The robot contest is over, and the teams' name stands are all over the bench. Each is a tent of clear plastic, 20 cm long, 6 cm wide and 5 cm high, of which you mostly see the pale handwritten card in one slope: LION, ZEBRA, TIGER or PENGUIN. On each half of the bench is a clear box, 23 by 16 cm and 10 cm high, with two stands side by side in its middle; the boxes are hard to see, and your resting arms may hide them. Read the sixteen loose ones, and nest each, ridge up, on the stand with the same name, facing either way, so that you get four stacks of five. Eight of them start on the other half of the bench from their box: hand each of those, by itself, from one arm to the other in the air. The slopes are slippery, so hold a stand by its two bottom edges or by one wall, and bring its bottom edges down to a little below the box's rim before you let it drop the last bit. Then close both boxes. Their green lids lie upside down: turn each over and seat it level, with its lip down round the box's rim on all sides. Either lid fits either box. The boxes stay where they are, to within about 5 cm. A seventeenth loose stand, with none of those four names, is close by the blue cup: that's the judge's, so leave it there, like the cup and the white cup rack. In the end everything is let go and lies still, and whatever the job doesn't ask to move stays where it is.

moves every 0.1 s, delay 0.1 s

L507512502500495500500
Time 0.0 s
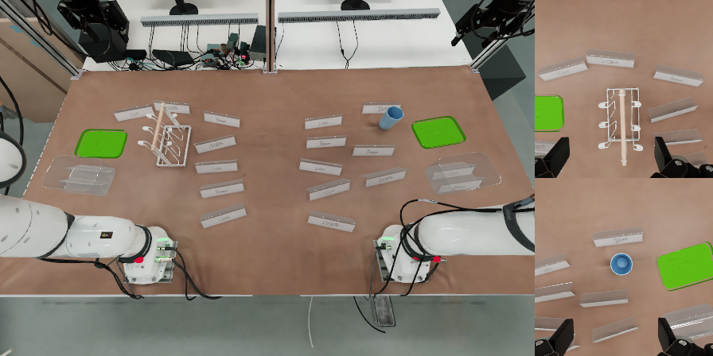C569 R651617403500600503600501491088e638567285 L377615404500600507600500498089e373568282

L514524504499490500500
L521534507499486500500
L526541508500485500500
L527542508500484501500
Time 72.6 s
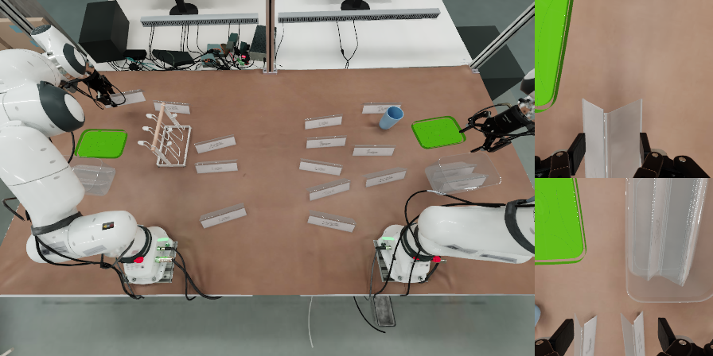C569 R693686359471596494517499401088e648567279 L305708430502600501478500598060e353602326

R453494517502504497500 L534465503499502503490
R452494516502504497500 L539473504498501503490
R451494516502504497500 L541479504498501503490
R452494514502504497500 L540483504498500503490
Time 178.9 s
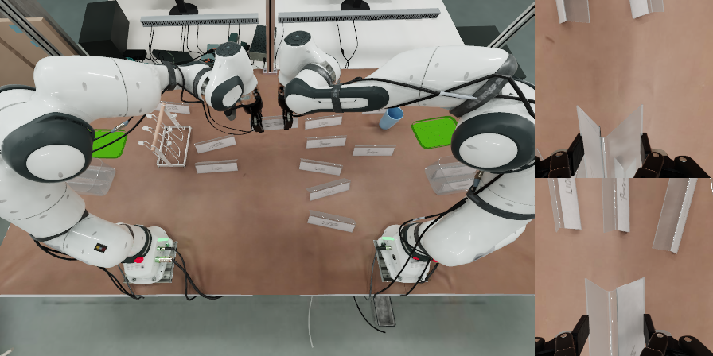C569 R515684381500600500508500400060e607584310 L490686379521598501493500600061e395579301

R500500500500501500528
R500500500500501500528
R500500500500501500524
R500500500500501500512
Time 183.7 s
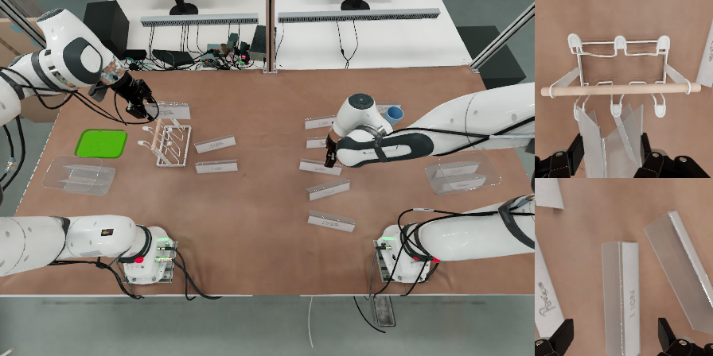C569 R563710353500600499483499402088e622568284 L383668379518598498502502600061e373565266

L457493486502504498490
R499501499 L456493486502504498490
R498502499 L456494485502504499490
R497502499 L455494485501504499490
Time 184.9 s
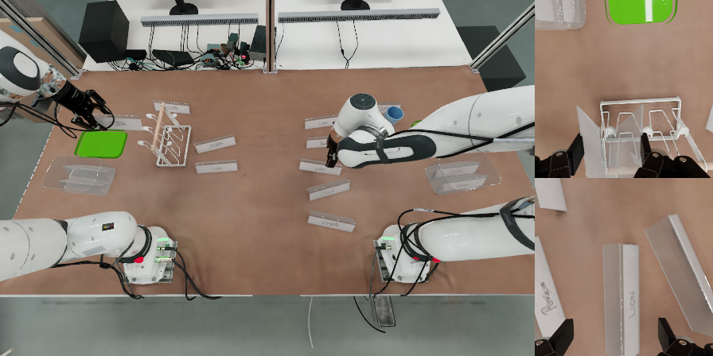C569 R563709353500600500484500401088e623568282 L341669367520598497507501600061e369565262

R498501500 L455491486501503500490
R498501500 L455491486501503499490
R498501500 L455492487501503499490
R498501500 L454493486501503499490
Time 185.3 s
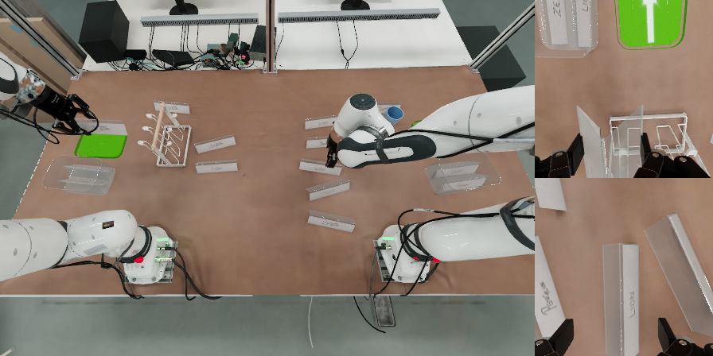C569 R563710353500600500484500401088e623568282 L328668362520598498507501600061e367565262

R498501501 L453494486501503500490
L453496487500503500490
R498500502 L453496486500503500490
R498499502 L453497486500503500490
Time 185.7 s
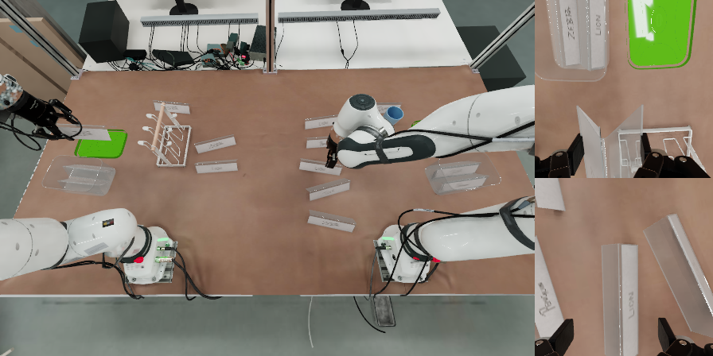C569 R563710352500600500484500401088e622568283 L315667356520598499507500600061e366565261

R499499502 L453497486500503499490
L453499484500503499490
L453501483499503500490
L454503483499503500490
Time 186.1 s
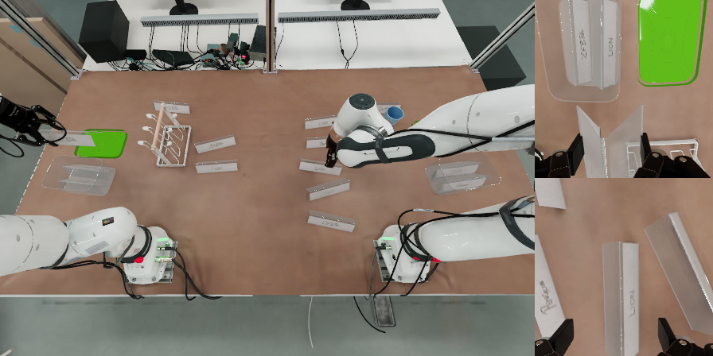C569 R563710353500600500484500401088e622568283 L302668349520598499506500600061e364566263

L456509483499504500490
L457515483500504500490
L458519484500503500490
L460524485
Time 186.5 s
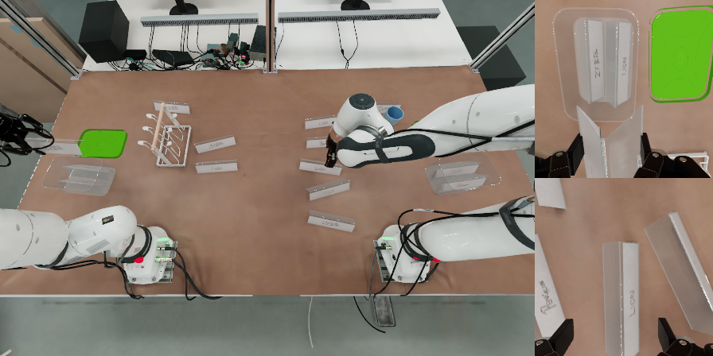C569 R563710353500600500484500401088e622568283 L290671342520598498507501600061e361566266

L461528487
L464531489
L465533490502503500490
L467535491502502500490
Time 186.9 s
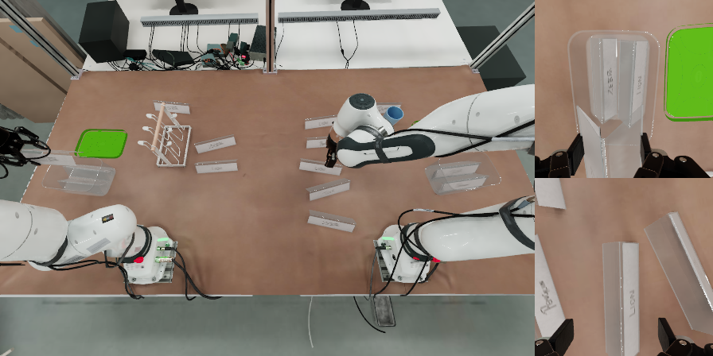C569 R563710353500600500483500401088e622568283 L281680335520598496508502600061e357567271

L468535492503502499490
L472538495504501499490
L475541498504501499490
L477542500504501500490
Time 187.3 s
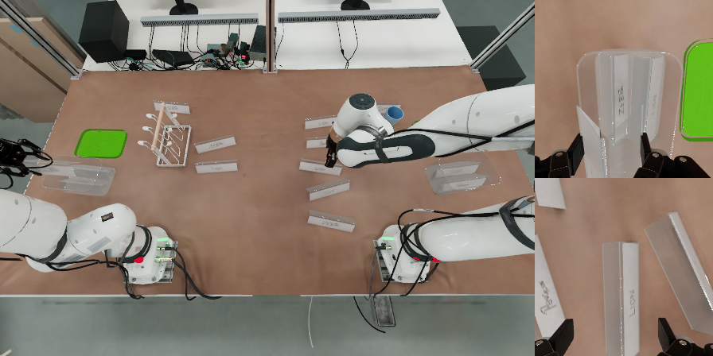C569 R563710353500600500483500401088e622568283 L273691329520598495509503600061e352570278

L483543502503501500490
L488540505503501500490
L491535506504501500490
L493529507504501500490
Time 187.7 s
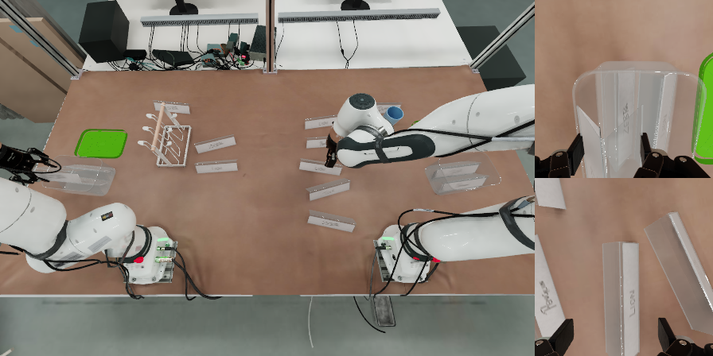C569 R563710353500600500483500401088e622568283 L270704327520598494509504600061e347573285

L494523507504501500490
L496515507505501500490
L496512507505501500490
L496510507505500500490
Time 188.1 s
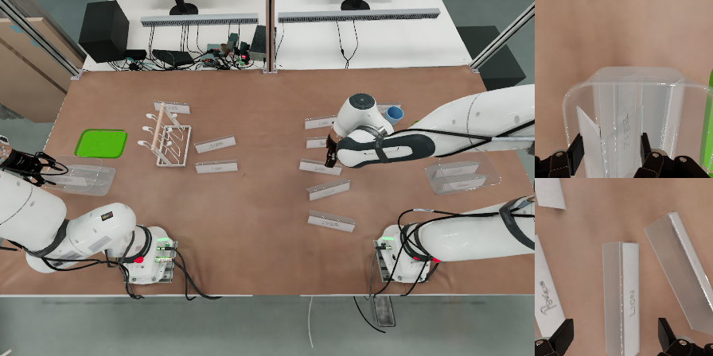C569 R563710353500600500483500401088e622568283 L269711327520598494509505599061e344576289

L497510507505500500490
L497511507505500500490
L497512506505501500490
L497513506505501500490
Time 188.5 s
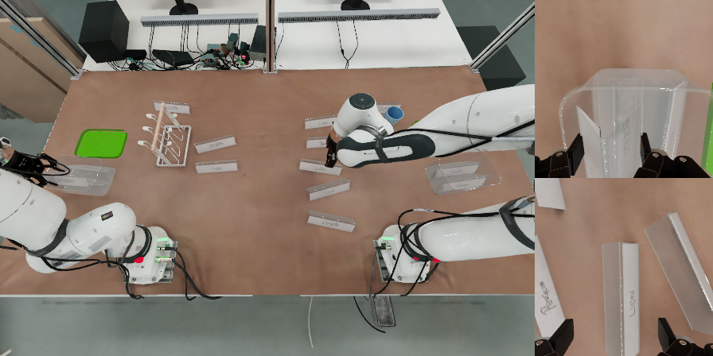C569 R563710353500600500483500401088e622568283 L269713327520598494509504600061e343577291

L497510506505501500490
L497507507504501500490
L498504507504500500490
L497502508505500501490
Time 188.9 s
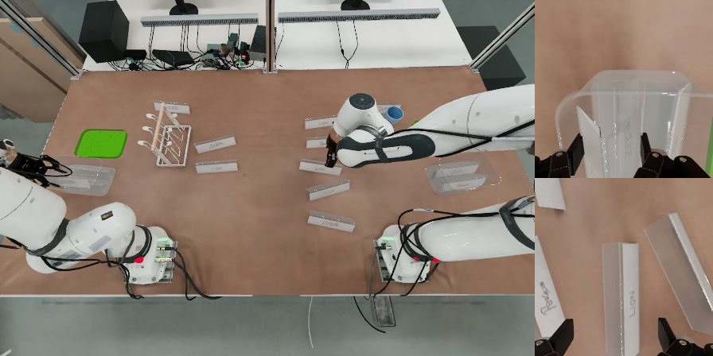C569 R563710353500600500483500401088e622568283 L269716326521598494509504599061e342577292

L497501508505500501490
L497501508505500501490
L499501505504501500490
L499501503
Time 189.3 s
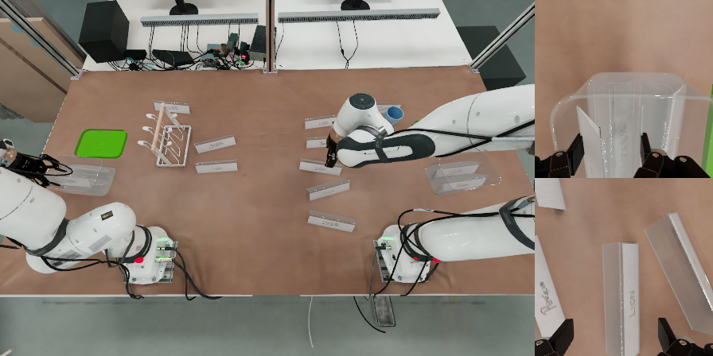C569 R563710353500600500483500401088e622568283 L268716328520598496509502600061e342578292

hold
hold
hold
hold
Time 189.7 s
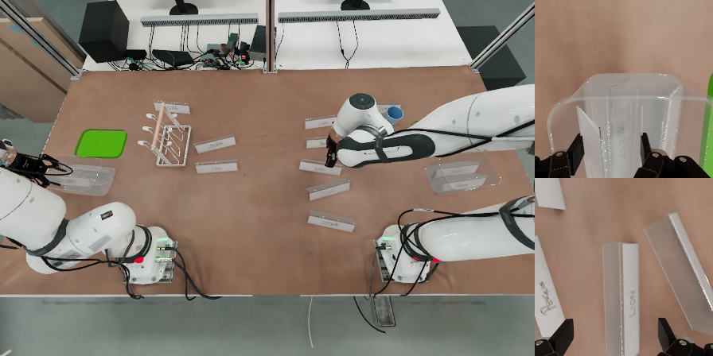C569 R563710353500600500483500401088e622568283 L268716328520598498510500600061e342578292

hold
R503508499 L500501500500500500514
R506516497 L500501500500500500510
R512528496 L500500500499500500510
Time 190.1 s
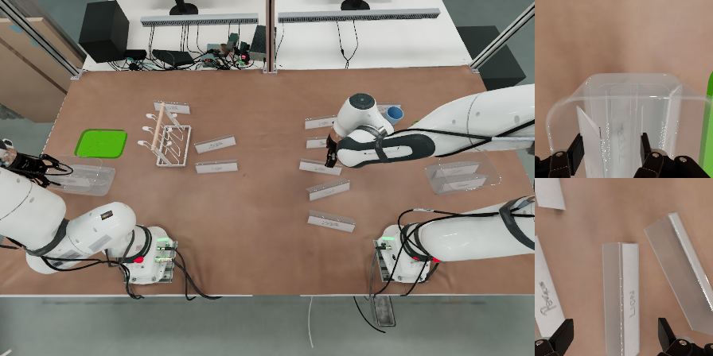C569 R563710353500600499483499401088e622568284 L268716328520598498510500600063e342578292

R516538496 L500500500499500500506
R519545496 L500488500
R520547496 L500476500
R520546495 L500464500
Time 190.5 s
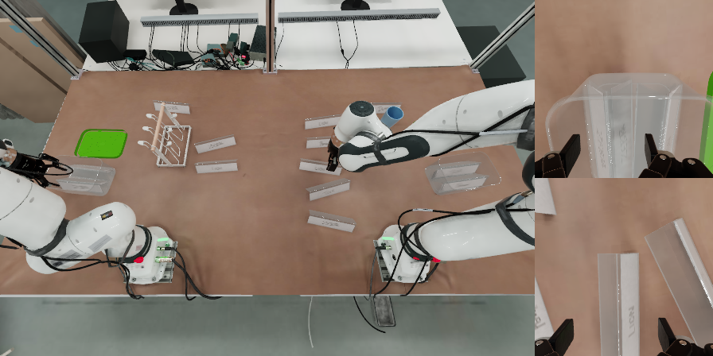C569 R567719352501600499483499401088e622570289 L268716328520598498510500600071e342577291

R519544496 L501454499
R513531496 L502460496
R506522497 L502461493
R501513497 L503465492497499500500
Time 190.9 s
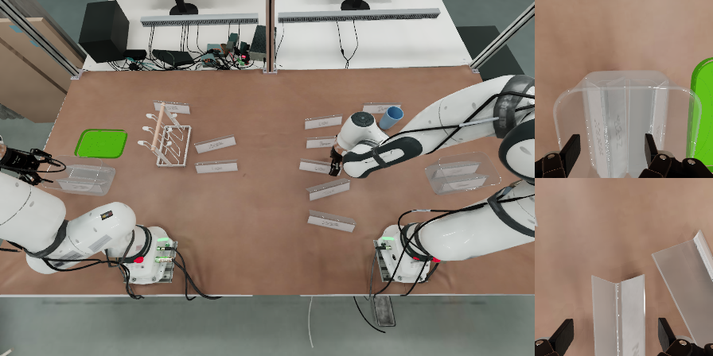C569 R573731351501600498483498402088e621573298 L267707330520598501510497599071e344575288

R498509497 L503468492496499500500
R498506498 L503474493496499500500
R497505498 L502476493495499500500
R497505498 L502478493495499500500
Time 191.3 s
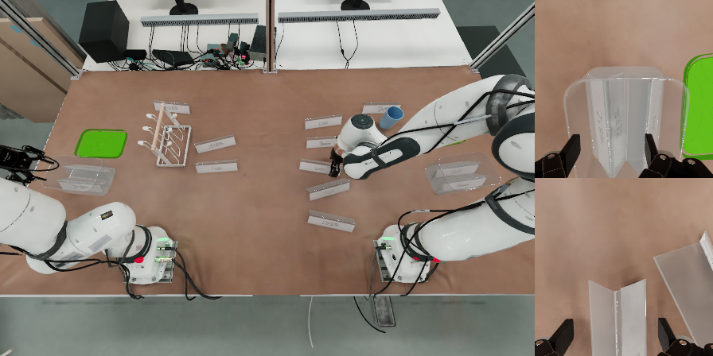C569 R573733351501600498483498402088e620575301 L268701330520598502510496599071e347573284

R497505498 L501479493495500500500
R498505498 L501479493495500501500
R498505498 L501479493495500501500
R498505498 L502479493495499501500
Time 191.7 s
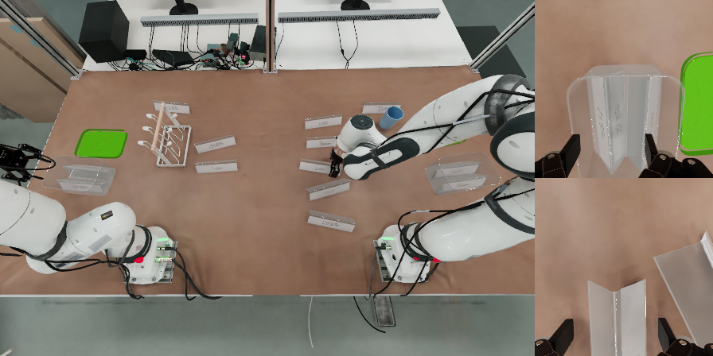C569 R573734351501600498483498402088e620575301 L267698330520598502510496599071e347572282

R497505498 L502479493496499500500
R497504498 L502482492496499500500
R497504498 L501485492495499500500
R497503498 L501488492495499500500
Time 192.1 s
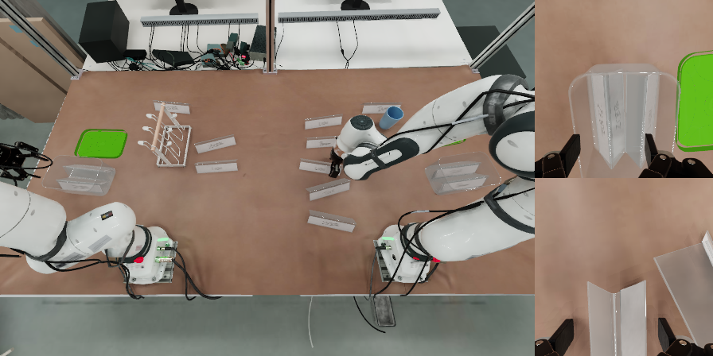C569 R573734351501600498483498402088e620575301 L268695330520598502510496599071e348571281

R497503499 L501489492495499500500
R498503498 L501490492495499501500
R499502497 L501490492495499501500
R501501497 L501491494496500501500
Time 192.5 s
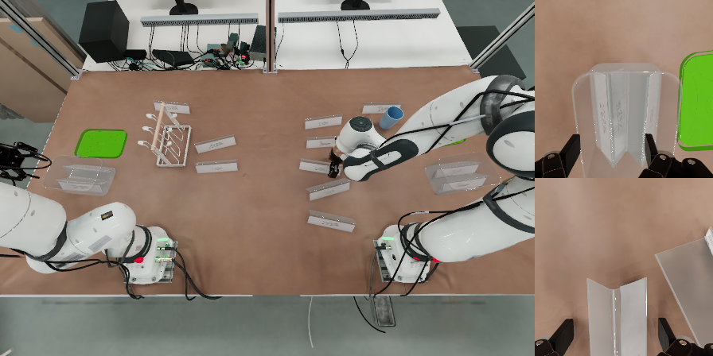C569 R572735351500600499483499401088e619575302 L268694329520598500510498599071e349571281

R502500498 L501493497
R502499499 L501496498
R501498500
R501498500
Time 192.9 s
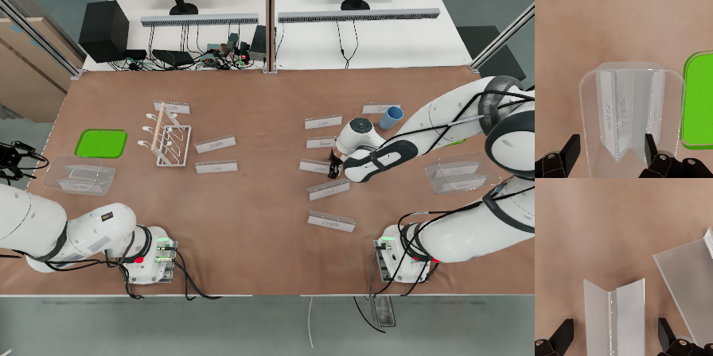C569 R573735350500600500483500401088e619576302 L268691328520598498510500600071e350571280

R501498500 L500502500
R501498500 L500502500
R501498500 L500502500
R501498500 L500502500
R501498500 L500502500
R501498500 L500502500
R501498500 L500502500
R501498500 L500502500
R501498500 L500502500
R501498500 L500502500
R501498500
R501498500
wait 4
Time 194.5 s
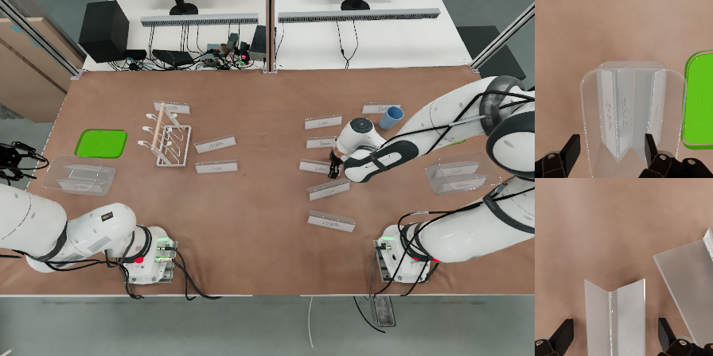C569 R573735350500600500483500401088e619575302 L268692328520598498510501600071e350571280

hold
hold
R500500500500500500460 L512498509501500500518
R500500500500500500460 L525497516501499500518
R500500500500500500460 L536495523501499500518
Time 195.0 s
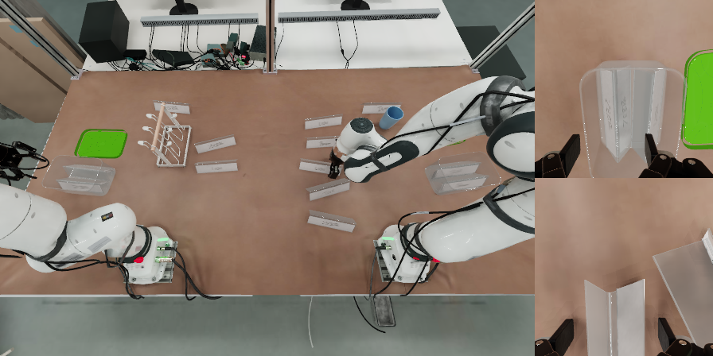C569 R573735350500600500483500401081e619575301 L269692329520598497510501599077e350571280

R500500500500500500460 L544492526501498500505
R500502499499500500460 L546489525
R500502498499500500460 L546487522502498501500
R499502500499500500460 L545487520502498501500
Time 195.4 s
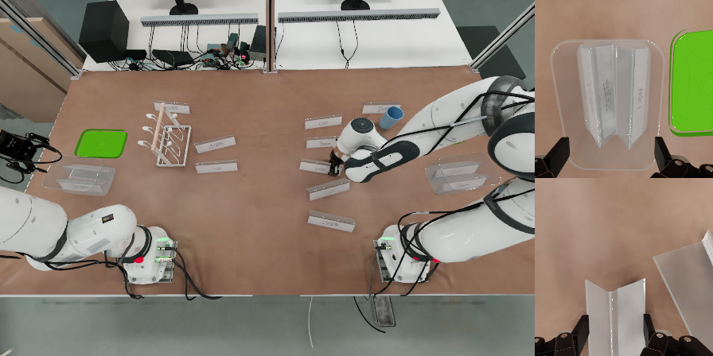C569 R573735350500600500483500401060e619575301 L280692338521598496510502600089e353570279

R499502500 L545487520502497501500
R499502500 L545488519502497501500
R498492500 L545489520502497501500
R498483500 L545489520502498501500
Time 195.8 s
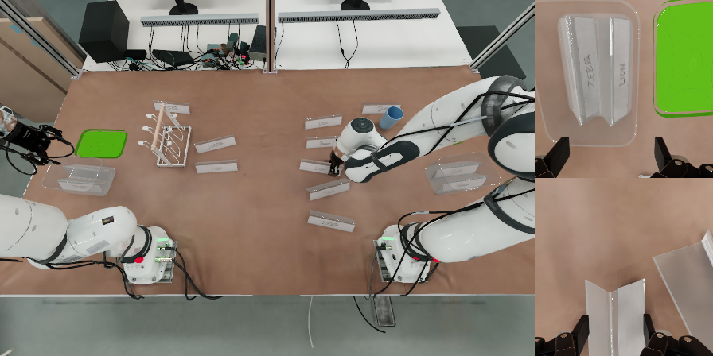C569 R573735350500600500483500401060e619575301 L293690345521598497508501600089e357568275

R499475501 L544489519
R499462503 L545489518
R500452504 L545489518501497501500
R501447503 L545489518501497501500
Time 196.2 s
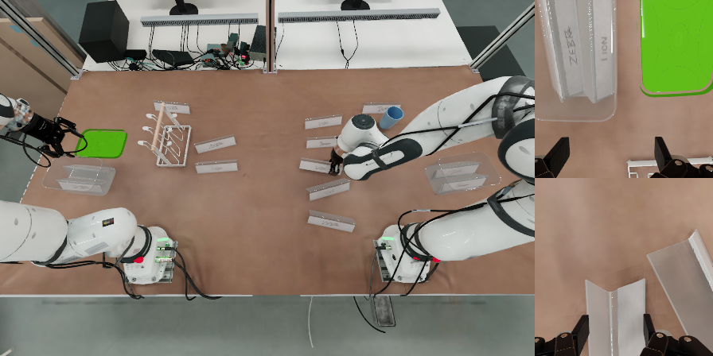C569 R572730350500600498482498402060e621573296 L305688352521598497508502600089e360567273

R500444503502496500490 L545489517502497501500
R498445503502494500490 L545489517502497501500
R497447503502492501490 L545489516502497500500
R490450506501491501490 L547489516502497500500
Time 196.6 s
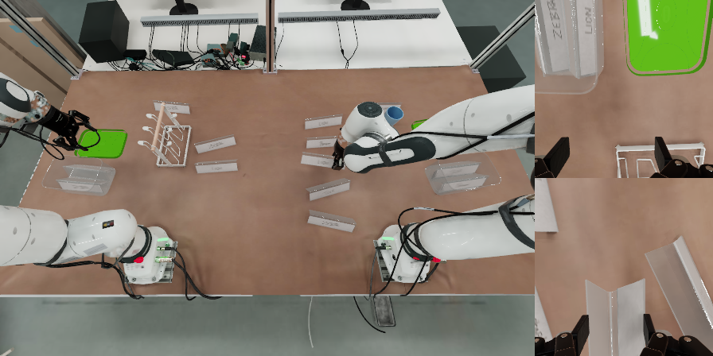C569 R572715351501600499485499401060e623568284 L318687359520598496507502600089e363566271

R483452511501491501490 L548489516503497500500
R476454514500491502490 L548489516503497499500
R468460518500491503490 L549489515503496499500
R462466521499490503490 L550489515503496498500
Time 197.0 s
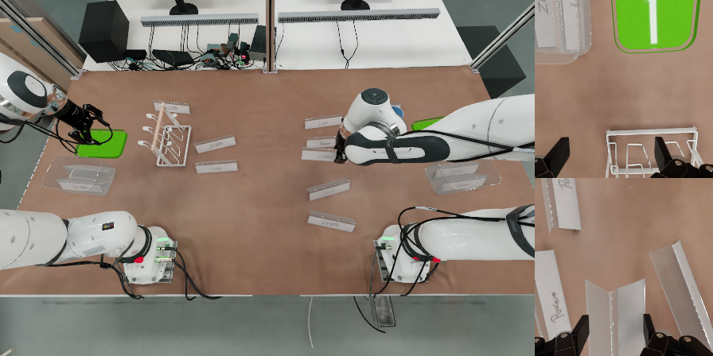C569 R570703354503600501492501400060e625566275 L331685364518598496507503600089e365566270

R458471522499490503490 L551489515503496498500
R455478524498491502490 L552489514503496497500
R452484527498491502490 L552489514503496497500
R452491530498490501490 L551489513503496497500
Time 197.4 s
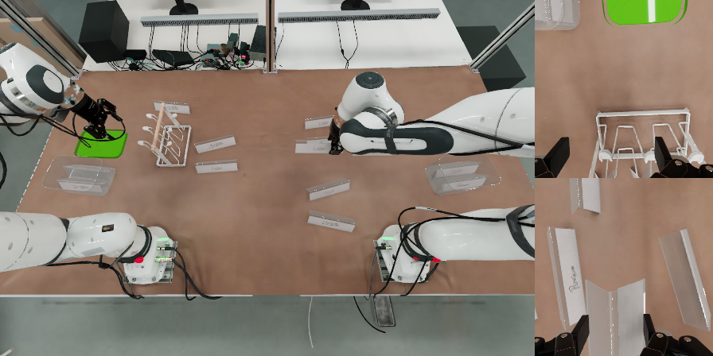C569 R561693358501600502500502400060e624566275 L345683369518598496506503600089e367566269

R451494533498493501490 L552489512503496497500
R451496534497495501490 L552489512503495497500
R451495534497497501490 L552489511503495497500
R451494534 L552489510503496497500
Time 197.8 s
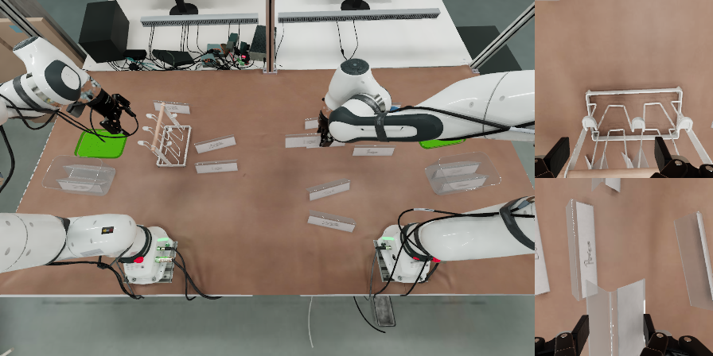C569 R550689365500600501507501400060e622568284 L359682374518598497505502600089e369565269

R451494534 L552488509502496497500
R451494533 L551488509502496497500
R450495532 L552487509502496496500
R450496531 L552487510502496496500
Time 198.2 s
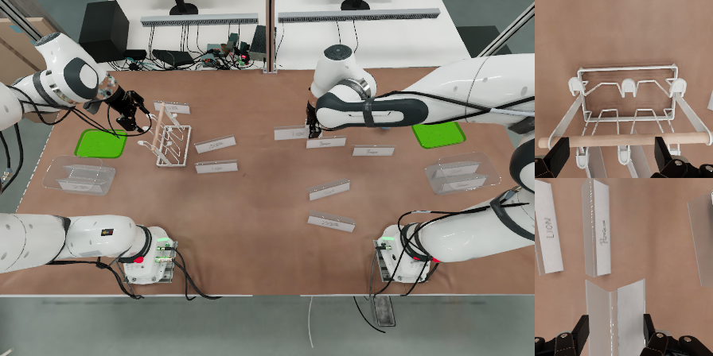C569 R539686372500600500508500400060e618572293 L373681377517598497504502600089e371565269

R450497530 L552486511502496496500
R456500525 L552487511502496497500
R462503521 L553487510501496497500
R468505517 L552488510501496496500
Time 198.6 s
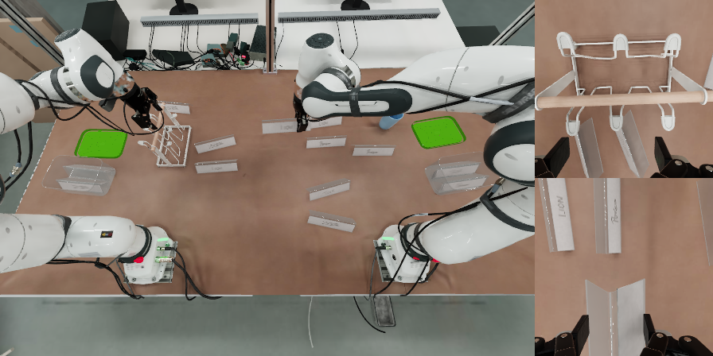C569 R527683377499600500508500400060e614577301 L387679379517599499503501600089e373565269

R473506515 L553489510501496496500
R476505513 L553491510500496496500
R478505512e481515512 L553492510500496496500
R481506511 L554493510500496496500
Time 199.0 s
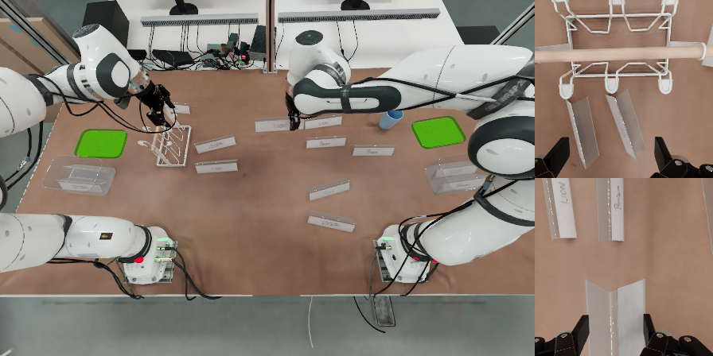C569 R520683378499600499508499400060e610580305 L401676380517599500501500600089e375565269

R483506510 L555493510500496496500
R484506508 L554493509499496496500
R487506508 L555493508499496496500
R490506508 L555493508499497496500
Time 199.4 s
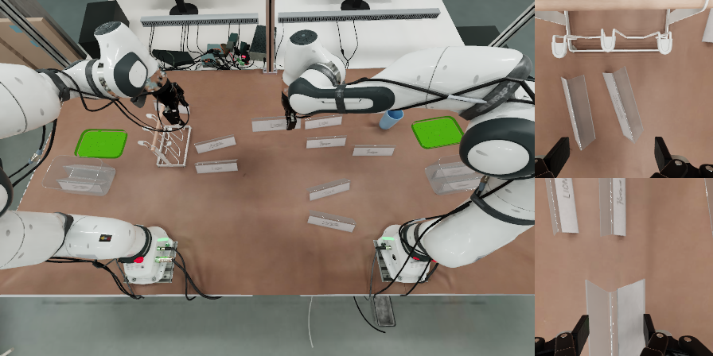C569 R517682379499600499508499400060e608581306 L416675381517599501500499600089e377566272

R492506508 L554493507499497496500
R493506508 L554493506499497496500
R493506508 L554493505499496497500
R493506508 L553493504499496497500
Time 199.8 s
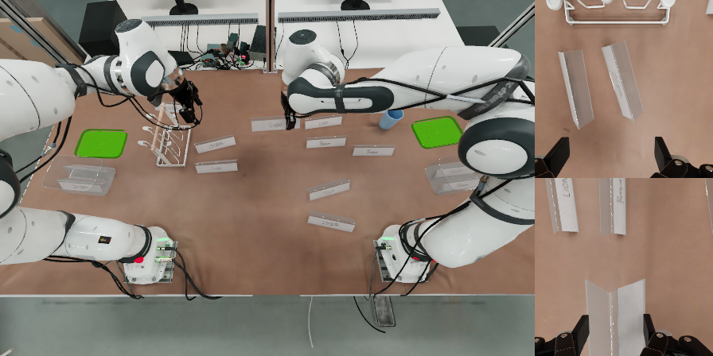C569 R517682379499600499508499400060e608582306 L431673381518598501499499600089e379566275

R493506507 L553493504499497497500
R494505505 L552493503500497498500
R497503504 L550493504500497499500
R499500502 L550494503
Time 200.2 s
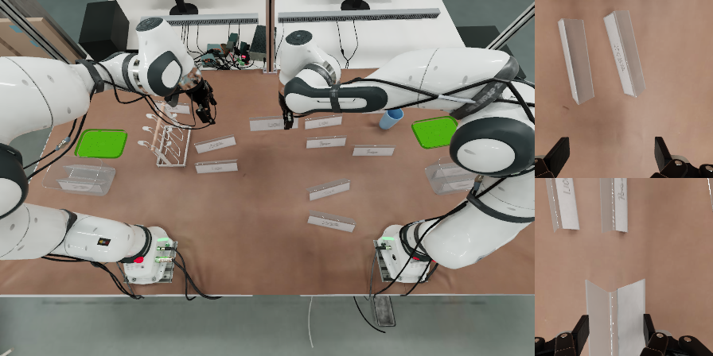C569 R515684381500600499507499400060e606583307 L446671380520598501497500600089e382567278

R501498501 L550494503
R502497500 L550494504
R502498499 L551494504499497499500
R502499498 L551494504499497499500
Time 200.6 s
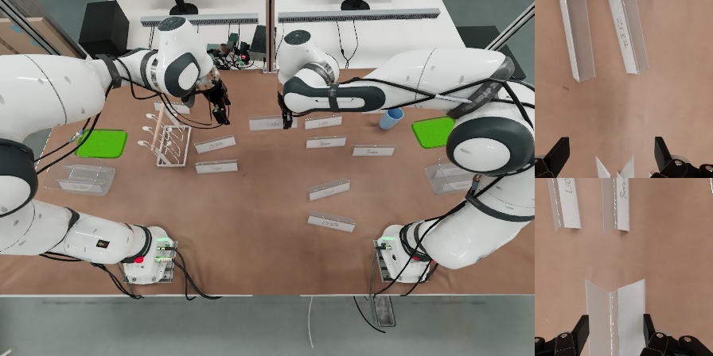C569 R514684381500600499507499400060e605584308 L461670379520598501496499600089e384569282

R502499498 L550494504
R502499498 L550501504
R502499498 L549507503
R502499498 L547512503499497500500
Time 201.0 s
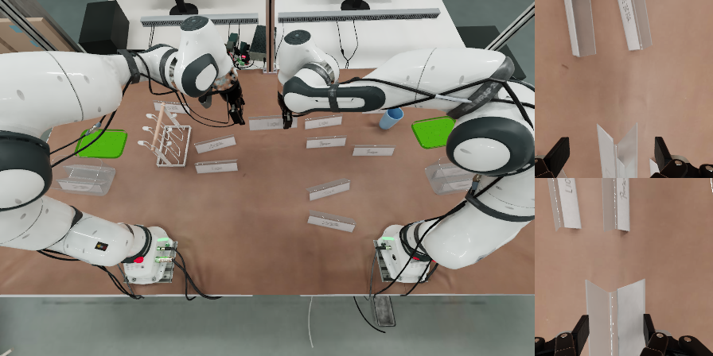C569 R514684381500600499507499400060e605584308 L475669378520598502495499600089e388571287

R502499498 L539521505
R502499498 L529526507
R502499498 L521527508
R502499498 L515524508
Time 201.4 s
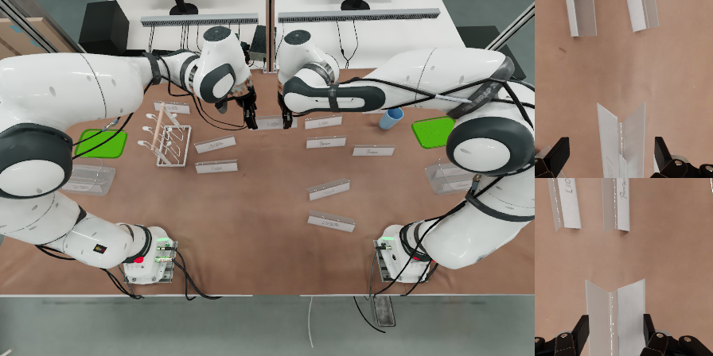C569 R514684381500600499507499400060e605584308 L485676377520598501494500600089e393574293

R502499498 L512519508
R502499498 L509510507
R502499498 L507507506
R502500499 L506506506
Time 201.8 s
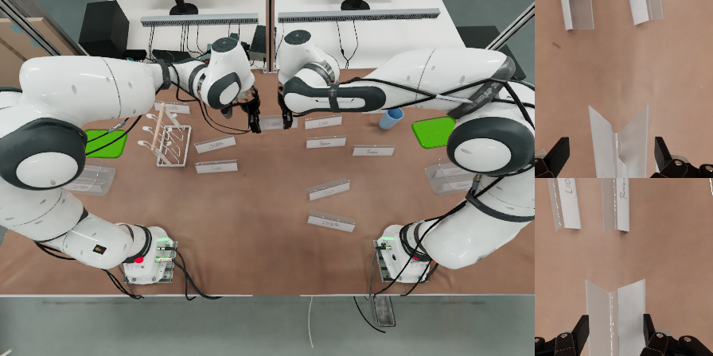C569 R515684381500600499507499400060e605584308 L488683377520598501494500600089e395577297

L505506506
L505507506
L505508506
L505509506
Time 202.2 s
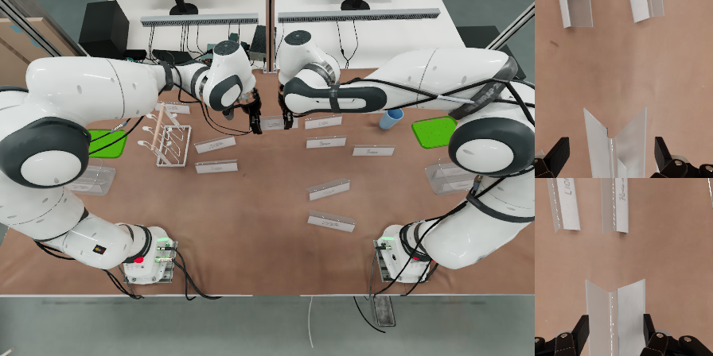C569 R515684381500600499508499400060e606584307 L489685377520598501494500600089e396578298

L504507506
L503504506
L502501506
L502499507
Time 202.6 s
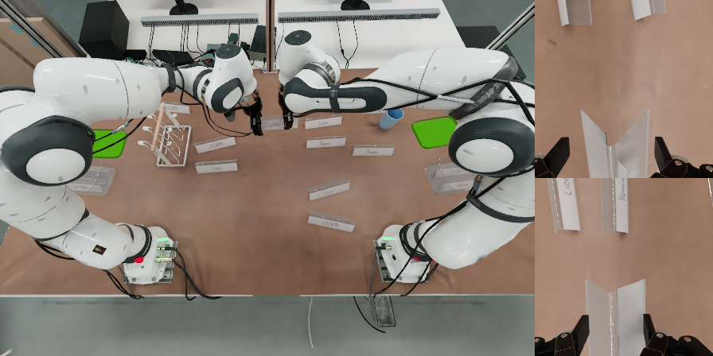C569 R515684381500600499507499400060e606584307 L490687377520598501494501600089e396578299

L501499507
L501499506
L502500504
L502500502
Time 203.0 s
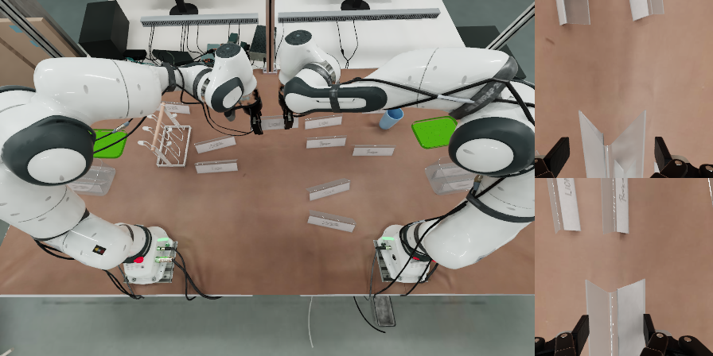C569 R515684381500600499507499400060e606584308 L490687379520598502493500600089e396579299

hold
hold
hold
hold
